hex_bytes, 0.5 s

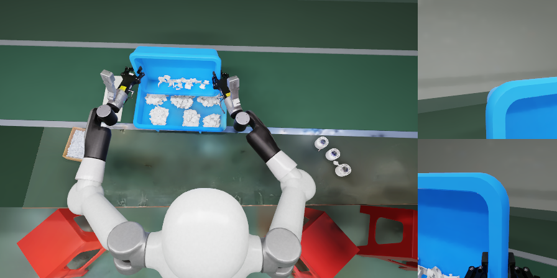R 39 959 644, -37 0 93, 93 4 36, 25. L -325 947 664, 36 5 93, 93 -4 -36, 24. Camera 1246, 0 94 33, 100 0 0

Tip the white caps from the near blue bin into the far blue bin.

7BF72E61E833C6760BFFF79B8B55EC7E9C8C98EFFF
